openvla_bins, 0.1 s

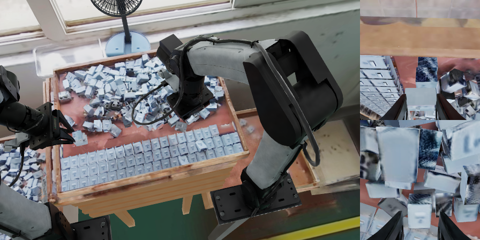R 23 -17 791, -2 46 89, 81 -52 28, 34. L -283 41 741, 46 34 82, -24 -84 48, 28. Camera 737, 1 -47 -88

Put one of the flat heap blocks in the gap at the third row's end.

128 128 128 128 128 128 87 128 128 128 128 128 128 45
